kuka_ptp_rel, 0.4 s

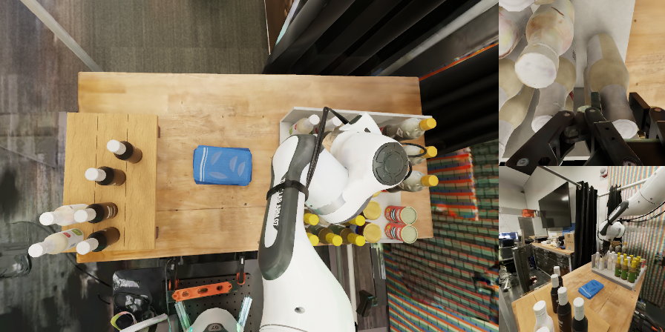R joints 9 11 -37 -117 22 138 -39, 581 -264 193, 26 1 -96, 4 100 2, 29. Camera 452 7 912, 8 -14 -99, -2 -99 14

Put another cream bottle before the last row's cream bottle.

PTP_REL {A1 -0.42, A2 0.37, A3 0.47, A4 -0.01, A5 0.32, A6 0.34, A7 -0.26}
GRIP(0.1)
